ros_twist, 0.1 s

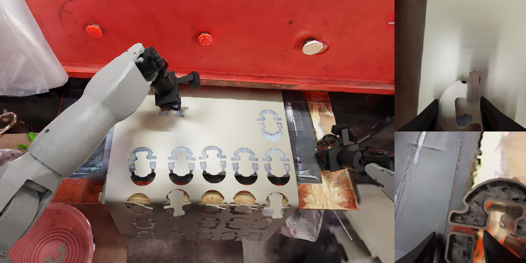R 526 -447 16, 49 9 -87, 17 -99 0, 49. L 698 43 88, 1 -37 -93, -100 -3 0, 44. Camera 259 58 769, 44 -10 -89, -8 -99 7

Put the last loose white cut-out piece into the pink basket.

right_twist: {linear: {x: 0.000, y: 0.000, z: 0.000}, angular: {x: 0.00, y: 0.00, z: 0.00}}
right_gripper: {position: 0.051}
left_twist: {linear: {x: -0.001, y: 0.004, z: -0.002}, angular: {x: 0.00, y: 0.00, z: 0.00}}
left_gripper: {position: 0.038}
